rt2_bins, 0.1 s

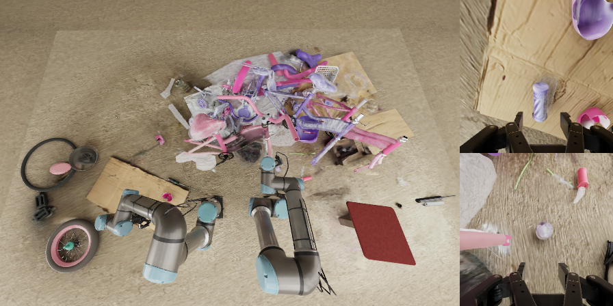R 260 -194 127, 4 -29 -96, -96 -28 5, 53. L -23 604 79, 0 -50 -87, 100 0 0, 60. Camera 94 113 1248, 25 -3 -97, -3 -100 2

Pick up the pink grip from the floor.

0 130 122 126 128 128 128 97 128 128 128 128 128 128 80
